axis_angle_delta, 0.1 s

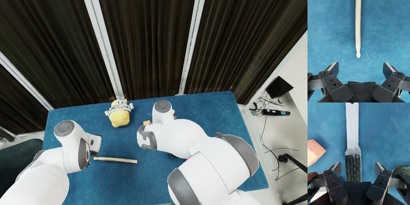R 450 -60 45, -2 0 -100, -54 -84 1, 66. L 348 292 133, -1 0 -100, -99 15 1, 85. Camera 66 -2 1110, 49 -3 -87, -7 -100 -1

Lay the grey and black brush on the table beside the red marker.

right position: 1.0 0.4 -1.9; rotation: -0.57 -0.82 -0.06 0.9
left position: 0.0 0.0 0.0; rotation: -0.07 -0.97 0.24 0.1; gripper: 8.5
